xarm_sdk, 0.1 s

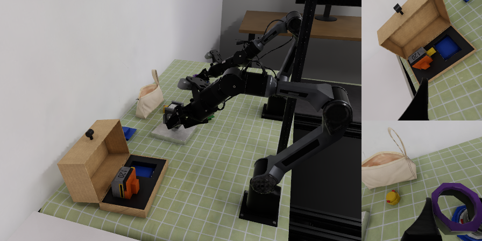R 356 -306 132, 84 -8 -53, -21 -96 -20, 62. L 257 307 254, 72 -2 -69, -39 -84 -39, 69. Camera 0 1059 745, 27 -81 -52, -95 -32 0
right.set_servo_cartesian([355.9, -306.3, 132.1, -159.2, -55.5, -30.1])
right.set_gripper_position(526)
left.set_servo_cartesian([257.3, 307.0, 253.7, -150.8, -37.8, -44.1])
left.set_gripper_position(585)

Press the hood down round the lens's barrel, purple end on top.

right.set_servo_cartesian([352.0, -327.8, 133.9, -166.5, -58.6, -25.4])
right.set_gripper_position(177)
left.set_servo_cartesian([257.3, 306.9, 253.8, -150.7, -37.9, -44.1])
left.set_gripper_position(587)
